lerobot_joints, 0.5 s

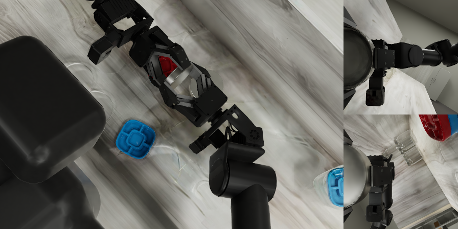R joints -20 -44 59 -96 117 -2 -49, 323 4 206, -3 100 2, -87 -3 50, 85. L joints -40 41 -79 -75 -26 -56 14, 322 -8 206, -1 -100 -1, -50 1 -86, 84. Camera 145 -180 1201, 11 12 -99, 74 -68 0
{"right_j1.pos": -20.4, "right_j2.pos": -44.4, "right_j3.pos": 58.6, "right_j4.pos": -96.0, "right_j5.pos": 117.2, "right_j6.pos": -2.2, "right_j7.pos": -48.6, "right_grip.pos": 80, "left_j1.pos": -40.1, "left_j2.pos": 40.9, "left_j3.pos": -78.8, "left_j4.pos": -74.8, "left_j5.pos": -26.4, "left_j6.pos": -56.0, "left_j7.pos": 13.6, "left_grip.pos": 79}

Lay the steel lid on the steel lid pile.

{"right_j1.pos": -20.4, "right_j2.pos": -44.3, "right_j3.pos": 58.6, "right_j4.pos": -95.9, "right_j5.pos": 117.3, "right_j6.pos": -2.1, "right_j7.pos": -48.6, "right_grip.pos": 70, "left_j1.pos": -40.1, "left_j2.pos": 40.9, "left_j3.pos": -78.8, "left_j4.pos": -74.8, "left_j5.pos": -26.4, "left_j6.pos": -55.9, "left_j7.pos": 13.6, "left_grip.pos": 100}
